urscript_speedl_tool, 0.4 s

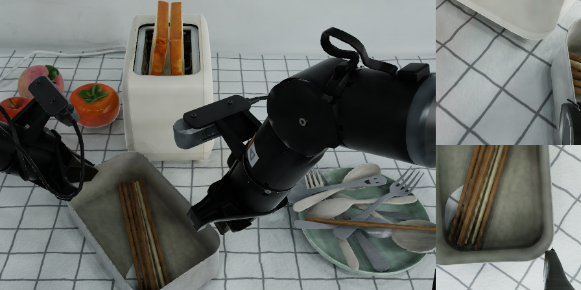R 25 417 327, -25 94 24, 81 7 59, 23. L -173 464 438, 53 74 41, 62 -1 -78, 2. Camera 520, 2 68 73, 100 -2 0

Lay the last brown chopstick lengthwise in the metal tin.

speedl(in_tool([-0.127, 0.218, -0.052, 0.22, -0.09, -0.85]), a=5) # right
rq_move(194) # right
speedl(in_tool([0.000, 0.000, 0.000, 0.00, 0.00, 0.00]), a=5) # left
rq_move(255) # left
